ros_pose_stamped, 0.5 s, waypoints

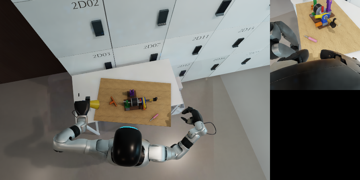R 237 -316 157, 15 80 -58, 97 -22 -6, 22, tips -26 71 135, -26 99 127, -55 42 57. L 257 288 163, 41 -9 -91, 90 -9 42, 12, tips 24 72 126, 29 93 125, 56 43 50. Camera -14 -21 1181, 36 2 -93, 8 -100 1
right_pose: {position: {x: 0.2374, y: -0.3162, z: 0.1568}, orientation: {x: -0.704, y: -0.541, z: -0.341, w: 0.309}}
right_gripper: {position: 0.0217}
right_thumb: {thumb_x: -0.0265, thumb_y: 0.0708, thumb_z: 0.1345}
right_index: {index_x: -0.0265, index_y: 0.0985, index_z: 0.1265}
right_middle: {middle_x: -0.0554, middle_y: 0.0418, middle_z: 0.0567}
left_pose: {position: {x: 0.2568, y: 0.2882, z: 0.1633}, orientation: {x: 0.728, y: 0.651, z: 0.127, w: 0.173}}
left_gripper: {position: 0.0122}
left_thumb: {thumb_x: 0.0239, thumb_y: 0.0718, thumb_z: 0.1264}
left_index: {index_x: 0.0291, index_y: 0.0933, index_z: 0.1249}
left_middle: {middle_x: 0.0563, middle_y: 0.0426, middle_z: 0.0500}

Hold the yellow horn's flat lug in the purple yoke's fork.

right_pose: {position: {x: 0.2373, y: -0.3164, z: 0.1573}, orientation: {x: -0.708, y: -0.541, z: -0.338, w: 0.304}}
right_gripper: {position: 0.0277}
right_thumb: {thumb_x: -0.0264, thumb_y: 0.0715, thumb_z: 0.1344}
right_index: {index_x: -0.0262, index_y: 0.0976, index_z: 0.1263}
left_pose: {position: {x: 0.2522, y: 0.2940, z: 0.1565}, orientation: {x: 0.602, y: 0.758, z: 0.050, w: 0.246}}
left_gripper: {position: 0.0000}
